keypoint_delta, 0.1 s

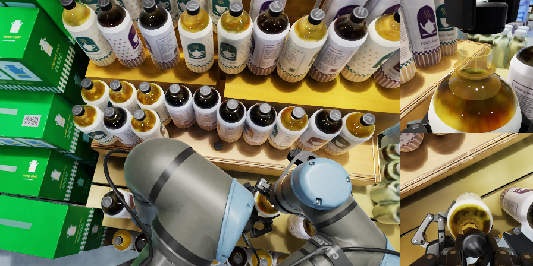R 145 711 52, 0 100 0, 84 0 -55, 30. L 150 820 58, 86 35 37, 39 0 -92, 81. Camera 966, -7 95 32, 100 7 0

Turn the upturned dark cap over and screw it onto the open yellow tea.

R500500500525500483475500516 L502498501485499534518499461
